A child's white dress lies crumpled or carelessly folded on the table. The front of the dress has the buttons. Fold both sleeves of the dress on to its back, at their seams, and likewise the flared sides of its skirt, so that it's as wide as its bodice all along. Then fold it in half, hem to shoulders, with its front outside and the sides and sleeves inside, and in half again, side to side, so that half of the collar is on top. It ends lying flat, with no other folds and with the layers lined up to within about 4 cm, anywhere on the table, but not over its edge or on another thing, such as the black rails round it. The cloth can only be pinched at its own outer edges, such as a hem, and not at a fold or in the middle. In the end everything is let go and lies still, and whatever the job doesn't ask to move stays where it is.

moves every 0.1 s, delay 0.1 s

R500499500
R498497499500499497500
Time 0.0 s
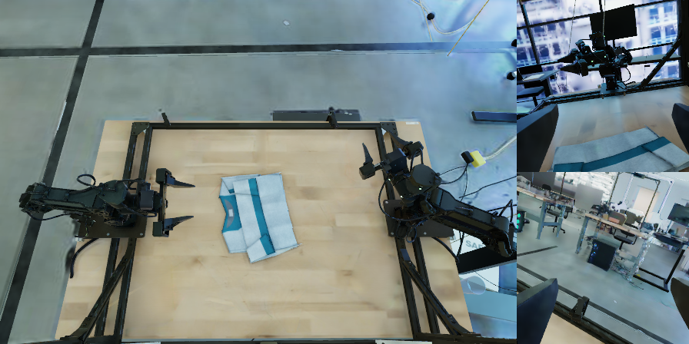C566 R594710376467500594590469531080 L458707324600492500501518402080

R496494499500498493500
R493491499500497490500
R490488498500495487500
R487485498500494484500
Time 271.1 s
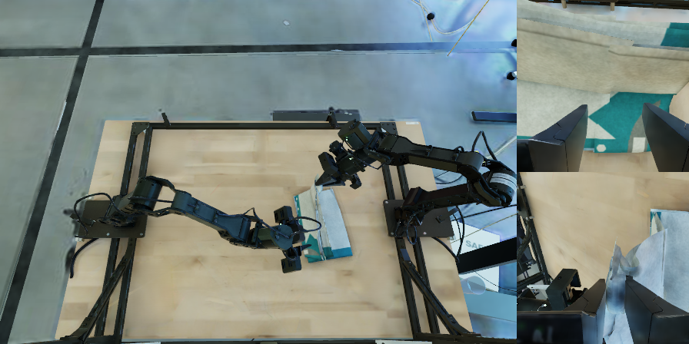C566 R549727343430566473568573499012 L541742305583555510511502401037

R503501501 L505500500
R503501500500500502490 L505500500
R503502500 L505501500500500499500
R502501500500500502490 L505500501
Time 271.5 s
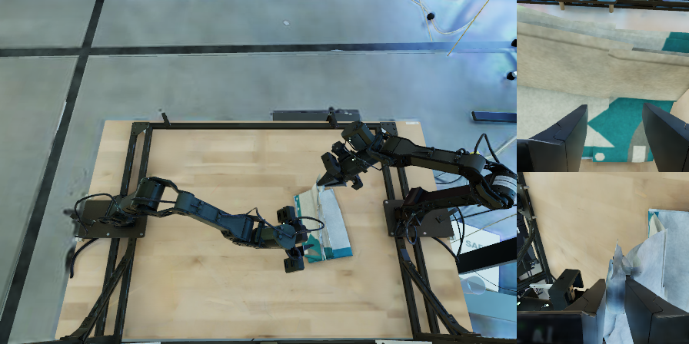C566 R551728343428564473567574498012 L543742305583555510510502401037

R502501501 L504500501
R502501500 L504500500
R502501501501501501490 L504501500
R502501500 L504500501
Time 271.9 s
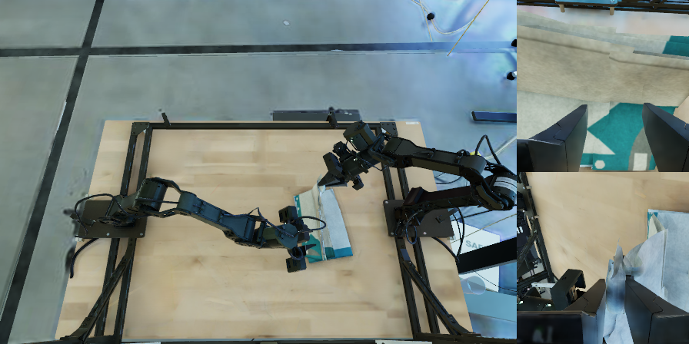C566 R551728343427563473565576498012 L545742305583554510511502401037

R502501500500500501490 L504500500
R502501501500500502490 L504500500
R503501501 L503500500
R503502500 L504500500
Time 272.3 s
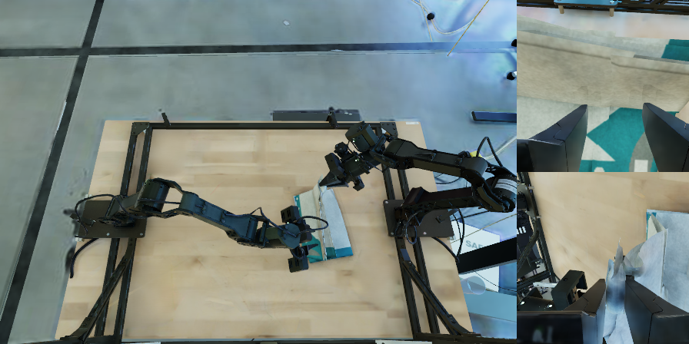C566 R552729343426561474564577498012 L546742305583555510511502401037

R502501500500500501490 L504501501
R502501500 L503501500
hold
hold
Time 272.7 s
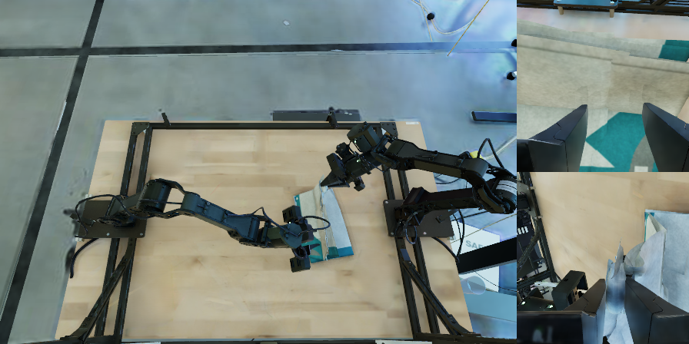C566 R553729343425561474563577498012 L548742305583555510511502401037

hold
hold
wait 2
R504504501500501501490 L503501501500500498500
R509508501501501503490 L505501501
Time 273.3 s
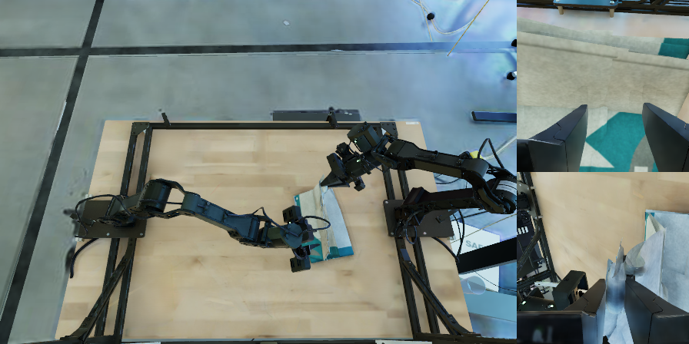C566 R553729343425560474563578498012 L548743305583554510511502401037

R512510501501501503490 L506503500
R511508501501501503490 L506504500500500499500
R508505501 L504502500
R508506501 L505502501
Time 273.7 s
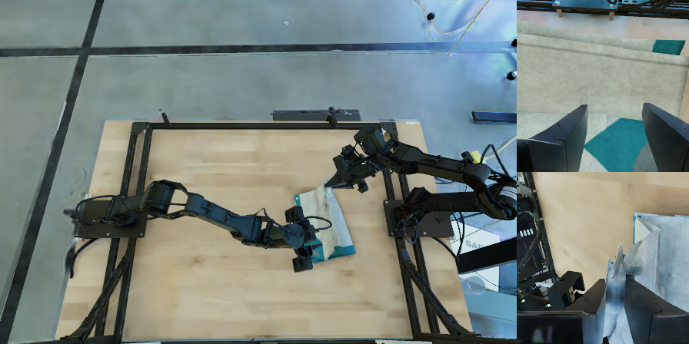C566 R558732344422558476560580498012 L550744305584553510511502401037

R509509501501500501490 L507502500500500498500
R510511500 L507503501
R510511500502500501490 L507504500501500498500
R507507501 L505503500
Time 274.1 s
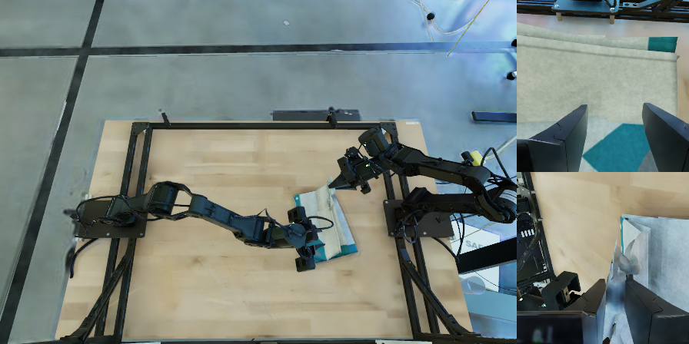C566 R561736344421557477559581498012 L553745306586551510511502401037

R506507501 L506502500
R506508500501501500490 L506502501500500499500
R506510500 L507501501
R505509500502500500490 L506502501500500498500
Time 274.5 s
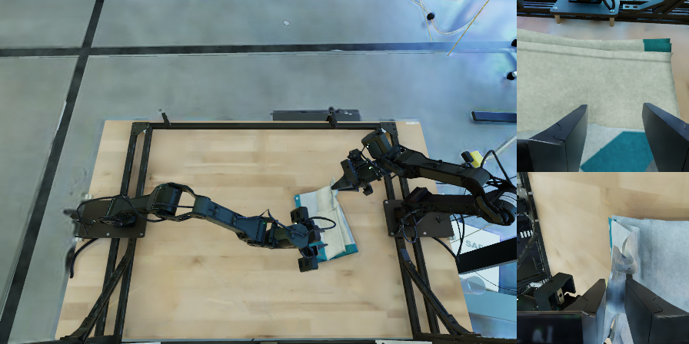C566 R564739344421557478558581499012 L555746306586549510511502401037

R505508501 L505502500
R504507500 L505501500
R503505500 L504501500
R502505499501500500490 L504501500500500499500
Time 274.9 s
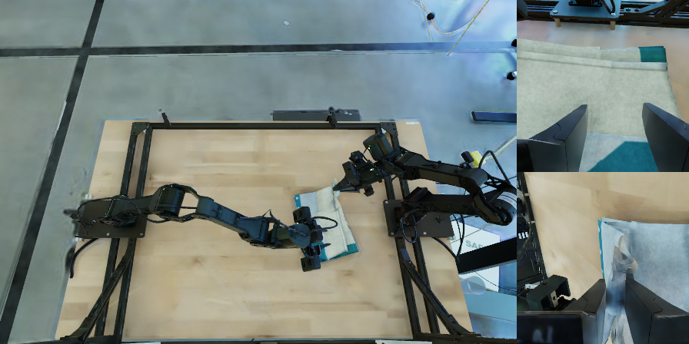C566 R566742344421557479558581501012 L557746306587548511511502401037

R502505500 L504501501
R502505500 L503502500
R502505501501501500490 L503501501500500499500
R502505500 L503500500
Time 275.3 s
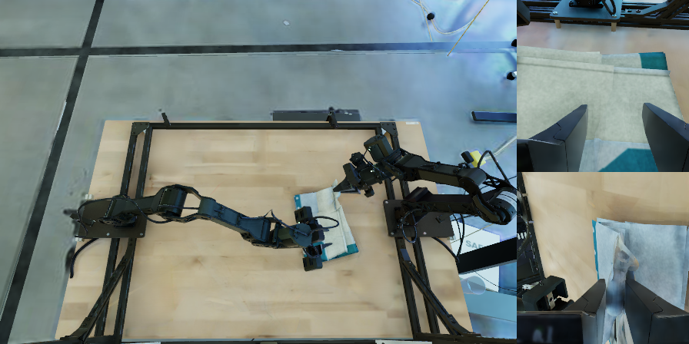C566 R566744344421557480558581502012 L559747307588547511511502401037

R501504500 L503500501
R501503501501500499490 L503501500
R501504500 L503502500
R501504500 L503501500500500499500
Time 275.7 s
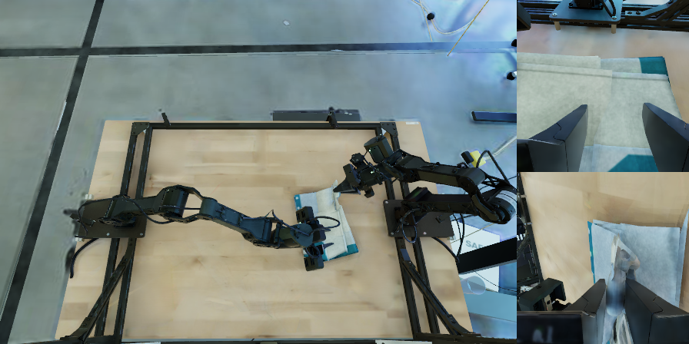C566 R567745344421558481559581502012 L560747307588546511511502401037

R502504500 L502500500
R502504500 L502500501
R501504500501501499490 L502501501
R501504500 L502502500500500499500
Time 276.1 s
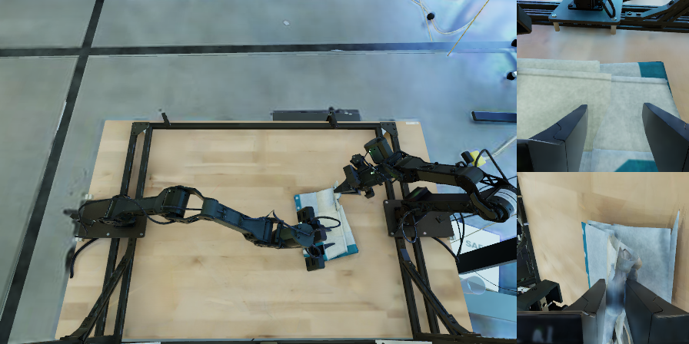C566 R568747344421558481559581503012 L561748307588546511511502401037

R501503500 L503501500
R501503500 L503501500
R501503500
hold
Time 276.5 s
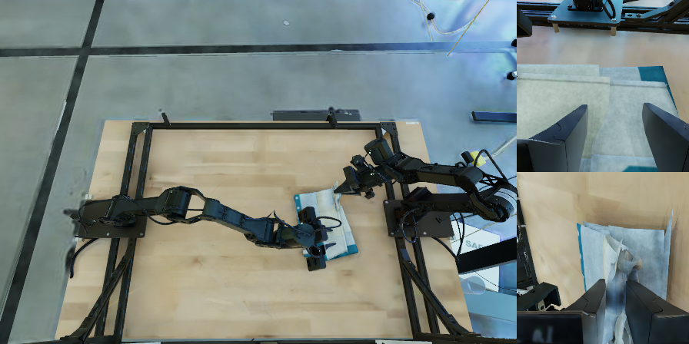C566 R568748345421559483560580503012 L562748307589545511511502401037

hold
hold
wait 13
R498494499500500502490
R495488499499500505490
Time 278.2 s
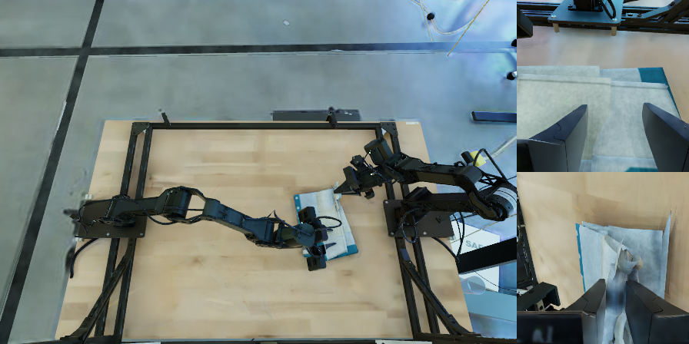C566 R568748345421559483559580503012 L562748307589545511511502401037

R494485499498500506490
R495488500498500505490
R495488500498500508490
R494487500498500511490
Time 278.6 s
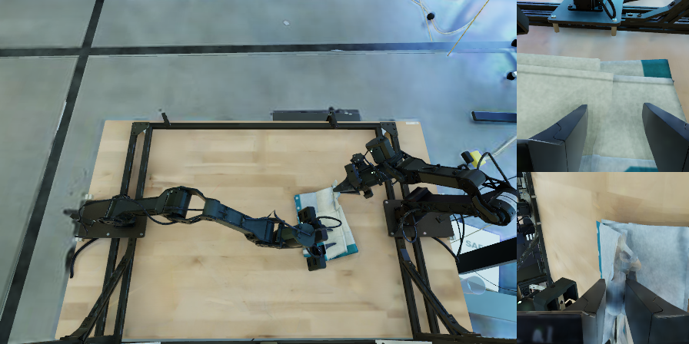C566 R566743344417552481553585501012 L562748307589545511511502401037

R495489499498500513490
R496492499497500514490
R498496499498500509490
hold
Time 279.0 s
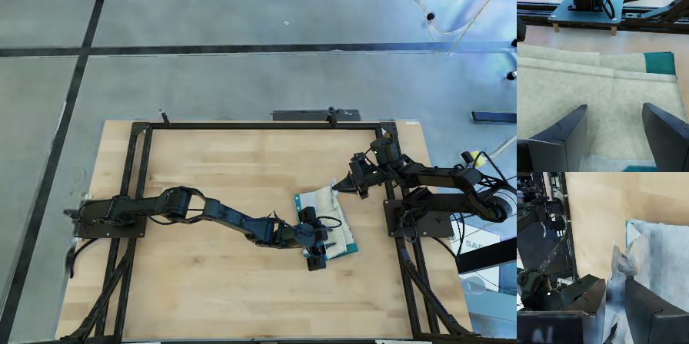C566 R564739344409536480537593498012 L562748307589545511511502401037

hold
hold
hold
hold
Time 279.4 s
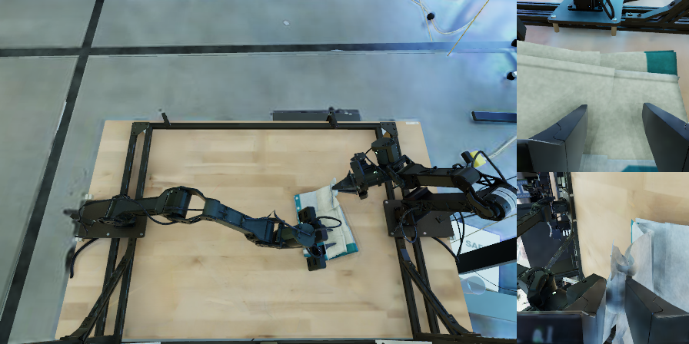C566 R564739344408535480536593497012 L562748307589545511511502401038

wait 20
R500501500500500500528
R500500500500500500528
R500500500500500500522
R500500500500500500505
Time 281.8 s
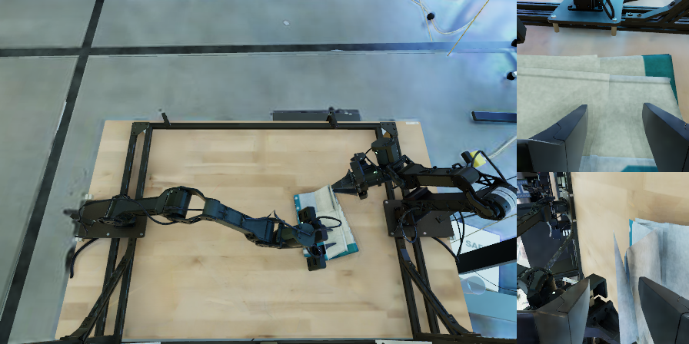C566 R564739344408535480536593497036 L562748307589545511511502401038

hold
hold
hold
R505496501
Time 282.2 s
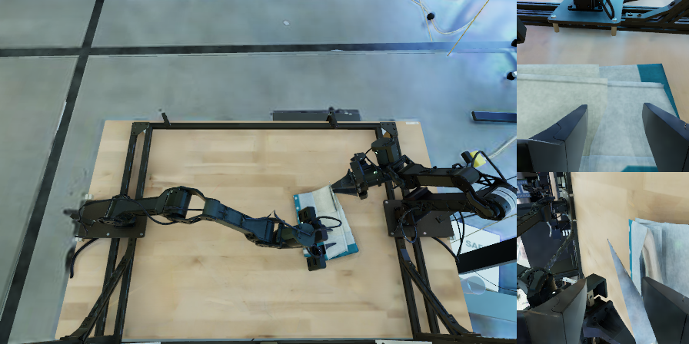C566 R564739344408535480536593497038 L562748307589545511511502401038

R509492502
R511490502
R511490501
R511490502
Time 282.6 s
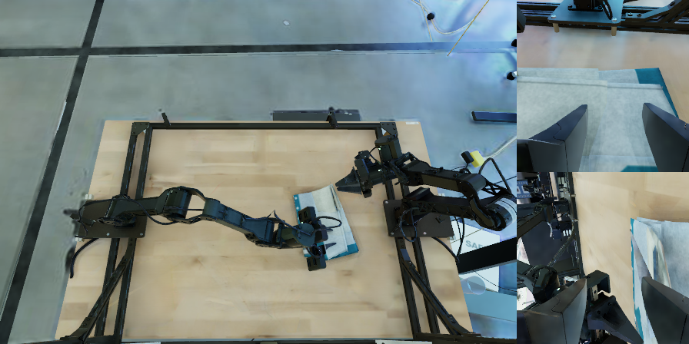C566 R567736345408535480536593497038 L562748307589545511511502401038

R511490502
R510490502
R509491502
R505495501 L495496499
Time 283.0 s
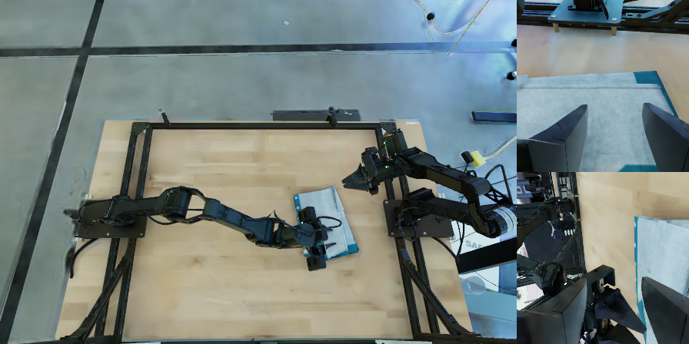C566 R571732346408535480536593497038 L562748307589545511511502401038

R502499500 L491491499500500502500
L488490498
L488490498500500503500
L488491499
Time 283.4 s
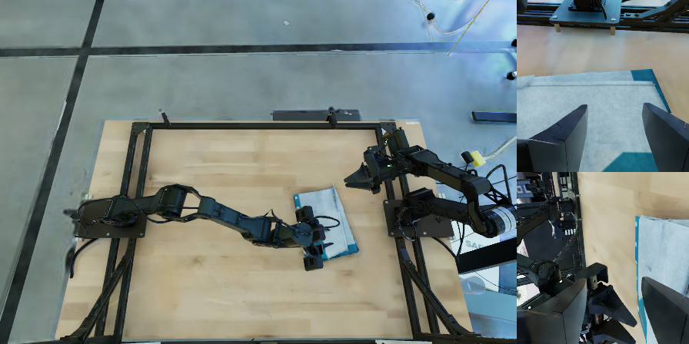C566 R572731346408535480536593498038 L558745306588547511511503401038

L489491499500500503500
L489490499
L489490499500500503500
L487494499
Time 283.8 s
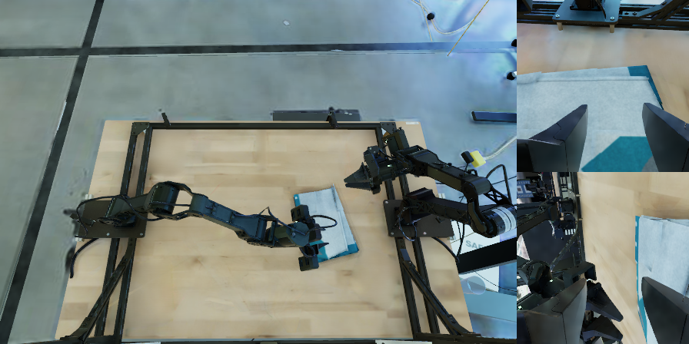C566 R572731346408535480536593497038 L554742306586550510510503401038

L486496499499500502500
L485500500500499502500
L485498499500499502500
L484498498500500502500
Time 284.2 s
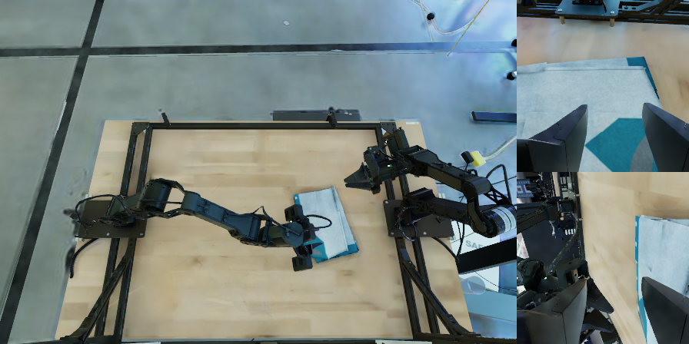C566 R572731346408535480536593497038 L548740305584553511511503401038

L485498499499500502500
L485499500499500502500
L491498499
L490498500500500502500
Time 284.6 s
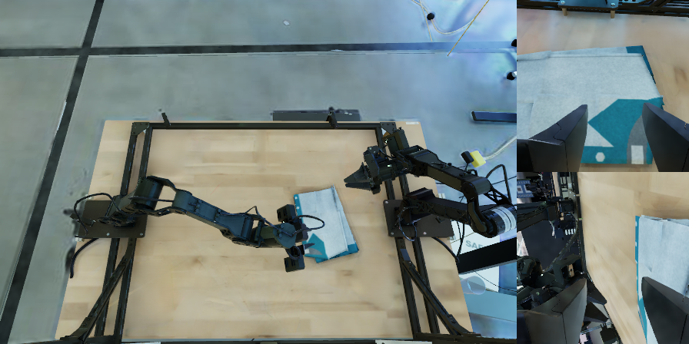C566 R572731346408535480536593497038 L543739305583555510511503401038

L487498499
L485498499500500502500
L486498499
L485499500500500502500
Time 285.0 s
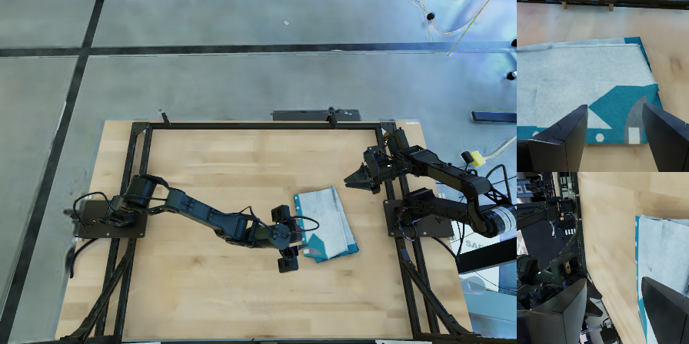C566 R572731346408535480536593497038 L538738304582557510510503401038

L485498499500499502500
L485497499500500502500
L490498500
L490498499499500502500
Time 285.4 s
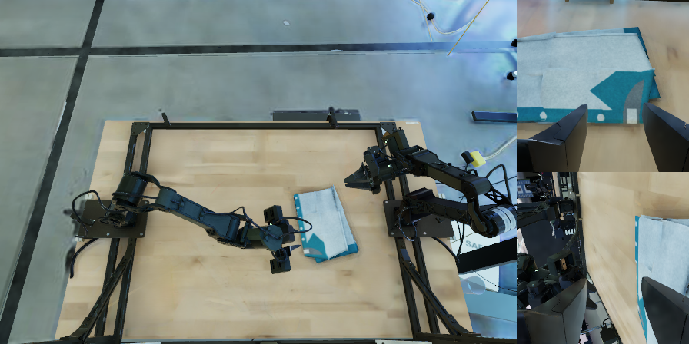C566 R572731346408535480536593497038 L532738304580559510510503401038

L488499499
L485498498500500502500
L485499499
L485498500500500502500
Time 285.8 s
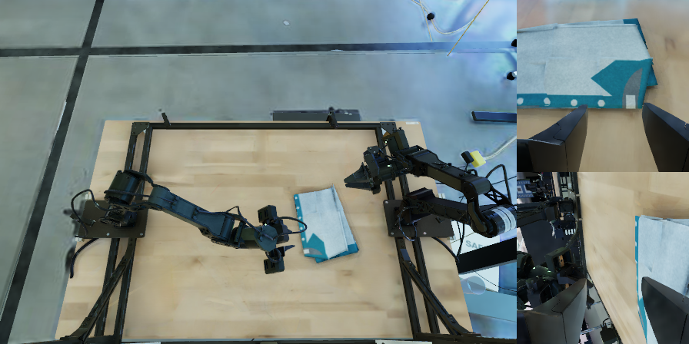C566 R572731346408535480536593497038 L527737303579561510510503401038

L485498499500500503500
L487497499
L490499500
L491499500500499501500
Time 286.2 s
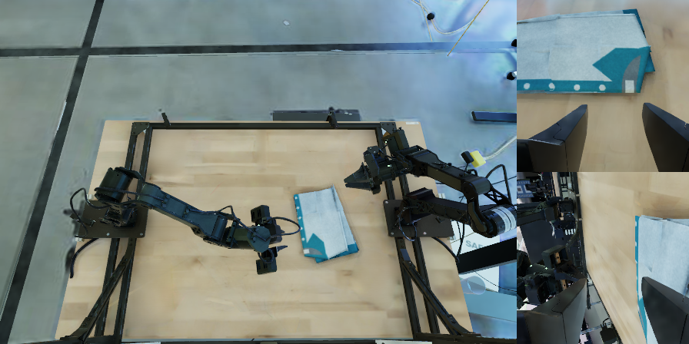C566 R572731346408535480536593497038 L522736303577563510510503401038

L491498500
L490498499499500501500
L491499499
L492499499500500501500
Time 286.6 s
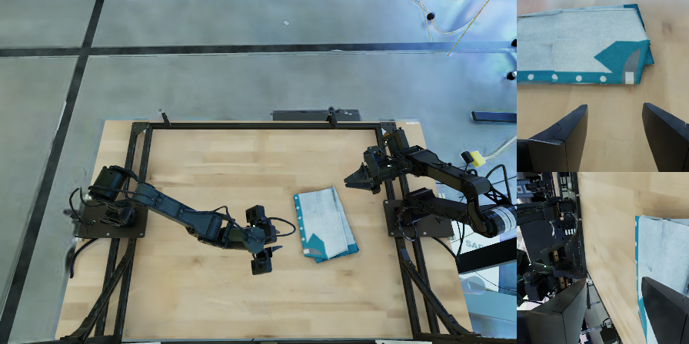C566 R572731346408535480536593497038 L518736303576564510510503401038

L494499500
L494499500500500501500
L494500500
L494499499
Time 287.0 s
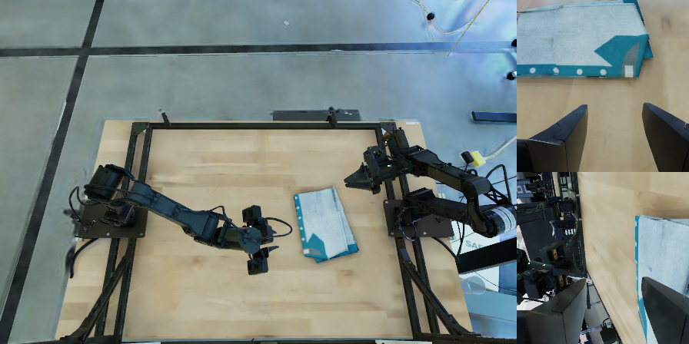C566 R572731346408535480536593497038 L515735302575565510510503401038

L496499500500500501500
L496499500
L496499500
L496498500
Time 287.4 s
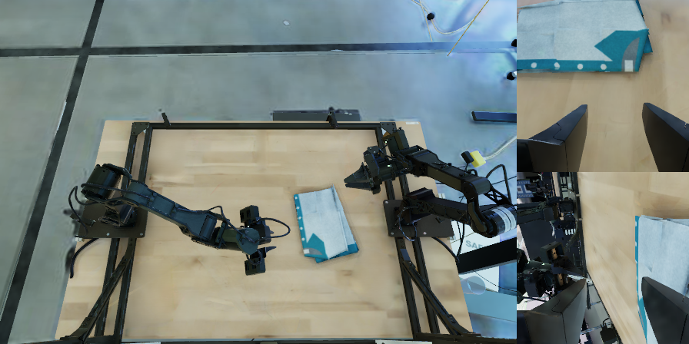C566 R572731346408535480536593497038 L513735302575566510510503401038

L496500500
L497499500499500501500
L496499500
L496498499
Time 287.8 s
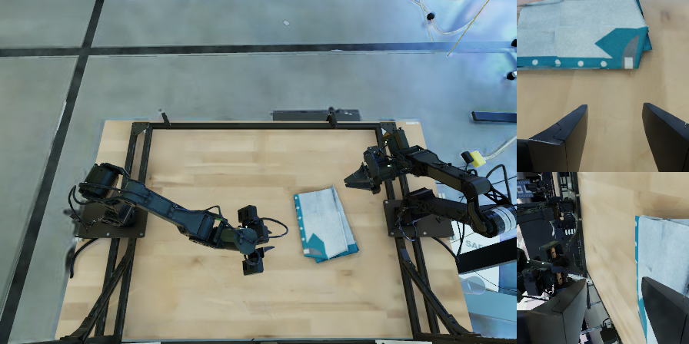C566 R572731346408535480536593497038 L512735302574567509510503401038

L496499499
L496500500
L497499500500499501500
L498499500
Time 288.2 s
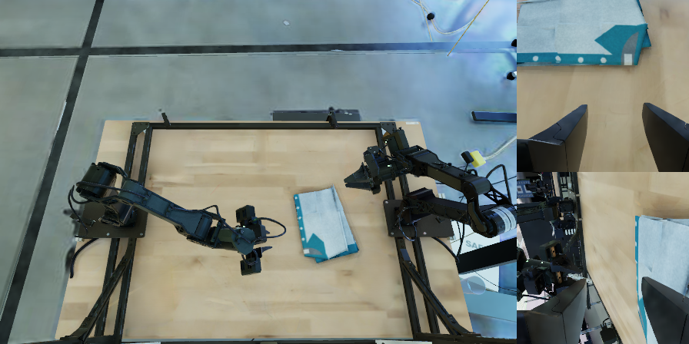C566 R572731346408535480536593497038 L511735302574567509510503401038

hold
hold
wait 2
R499500499500500499500
R498502496500498497500
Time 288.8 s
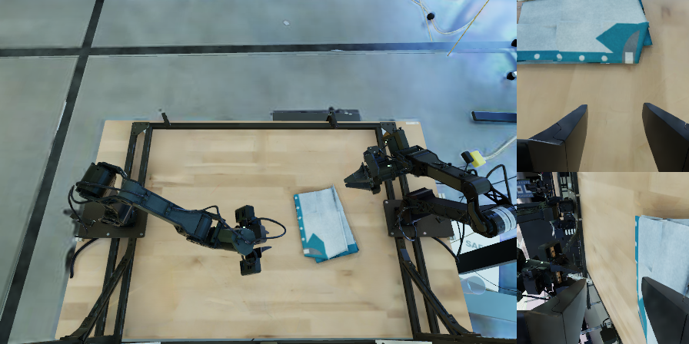C566 R572731346408535480536593498038 L510735302573568510511503401038

R497505492501495495500
R496507487502492494500
R495509483503490492500
R495511480504488490500
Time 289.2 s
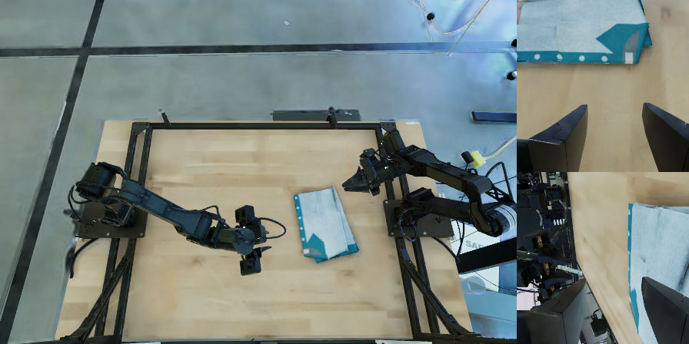C566 R571733342413541473542591502038 L510734302573567510511503401038

R496513477506486488500
R498513473507484487500
R500514471508482486500
R503514471510481486500
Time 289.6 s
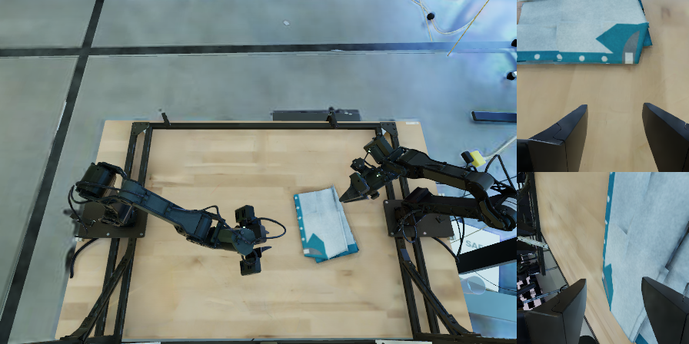C566 R570738332428558460554581520038 L510734302573567510511503401038

R506514471512479487500
R509513471514478487500
R510512473516477488500
R512510476517477489500
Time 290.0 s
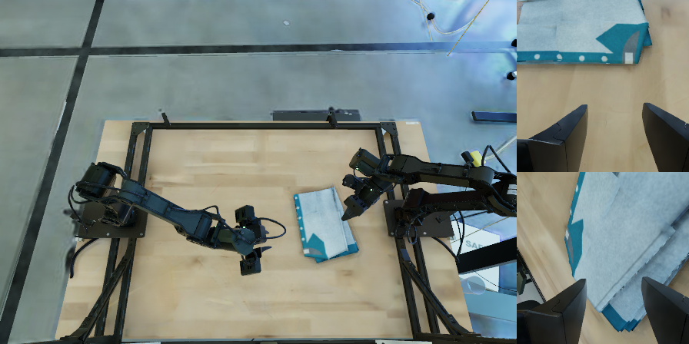C566 R573744320454576454557565551038 L510734302573567510511503401038

R513509478517477491500
R515507480518477493500
R514504483519477495500
R513502486519477497500
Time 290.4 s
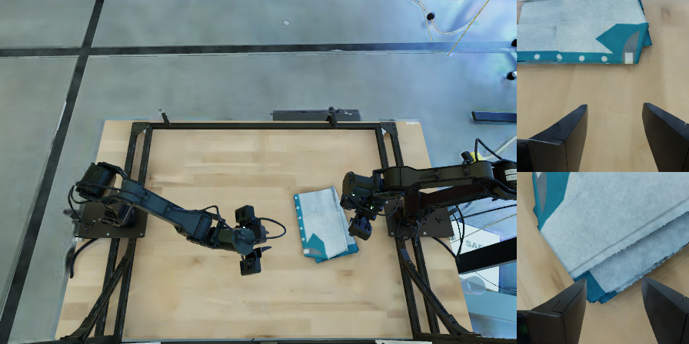C566 R579747312478591464541542581038 L510734302573567510511503401038

R511500488518478498500
R511499490517479500500
R509498492516480501500
R507497494514482502500
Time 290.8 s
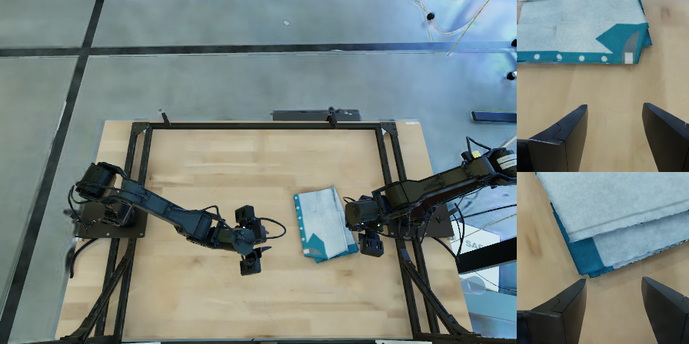C566 R583747307489598482514519597038 L510734302573567510511503401038

R505496495512485503500
R504496495511487503500
R503496496509489503500
R502496498506492502500
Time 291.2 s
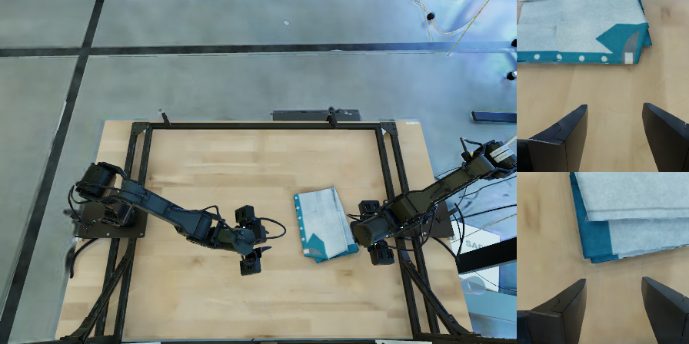C566 R586746305488599496491503600038 L510734302573567510511503401038

R500498499503496501500
hold
hold
hold
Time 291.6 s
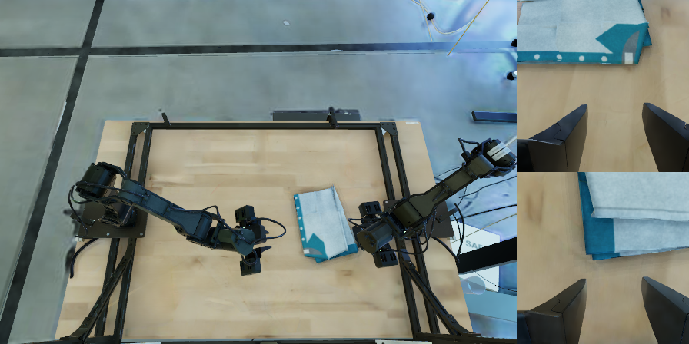C566 R586745305487599499486499599038 L510734302573567510511503401038

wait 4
R500501500500500500496 L505503500
R500502500 L510505499500500501500
R500503500 L513508499
R501504500 L513509500500500502500
R501504500 L513509500
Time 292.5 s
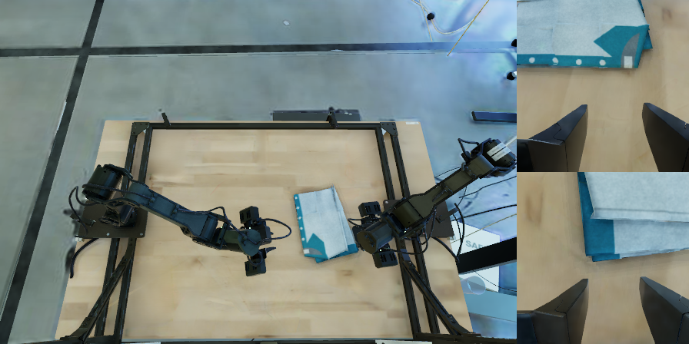C566 R586746305487599499486499599035 L514736302573568510511502401038

R501504500 L513507500500500502500
R501503500 L508505500
R500503501500500500495 L508505500
R500503500500500500495 L511507500500500501500
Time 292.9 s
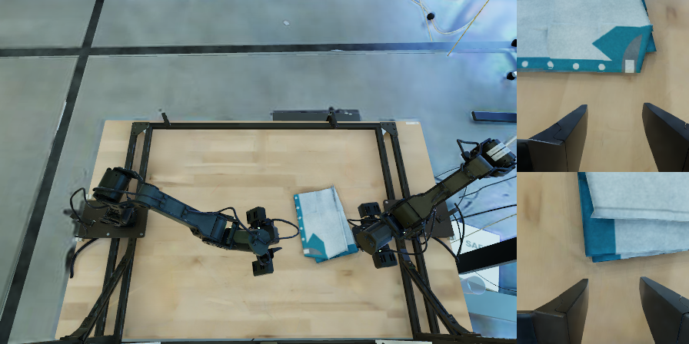C566 R586747304487599499486499599034 L518739302571570510511502401038

R501504500 L513508500500499502500
R501504500 L513508500
R501504501 L512508499500500502500
R500504501 L513509499500500502500
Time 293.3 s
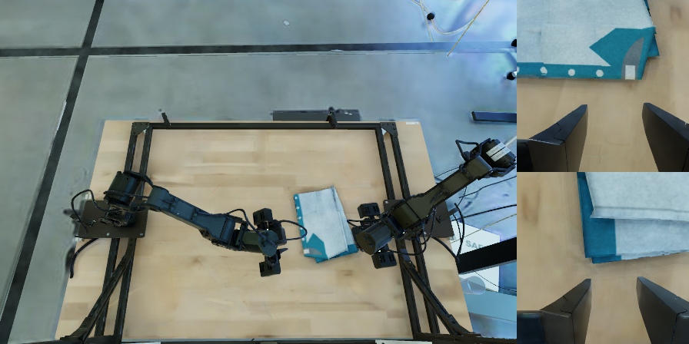C566 R586748304487599499486499599031 L523742302570571510512503401038

R500503500 L508506500
R501503500500500500493 L507506501500500502500
R501504500500500500493 L509509500
R501505500 L511511499500500502500
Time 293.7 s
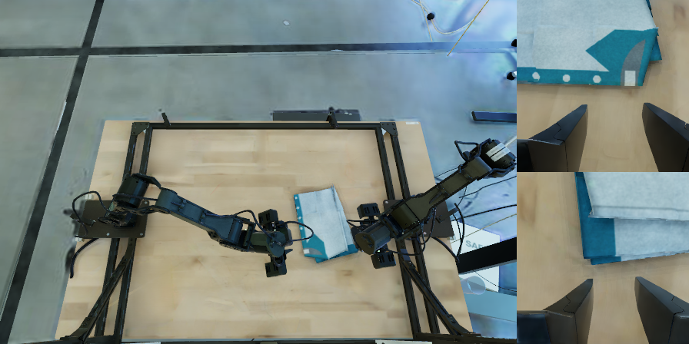C566 R586749305487599499486499599027 L527744302568572510512503401038

R500505500 L510511499
R501505500 L509509500500500502500
R501504501 L509509501
R500503500 L507508500
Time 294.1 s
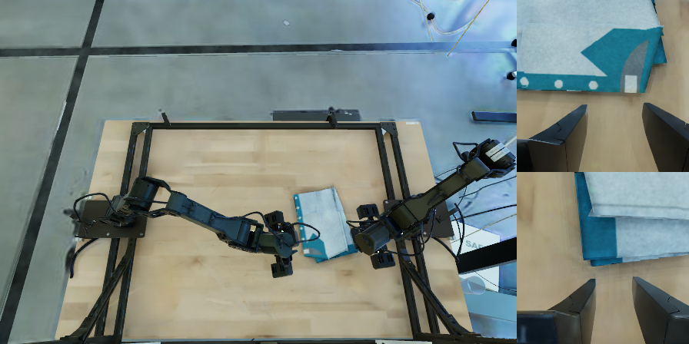C566 R586751304486599498486500599025 L531748302567574510512503401038

R500504500501500500492 L505508500500500501500
R500504500500500500492 L505507499
R501504501500500500495 L505507499499500501500
R501503501 L504508500
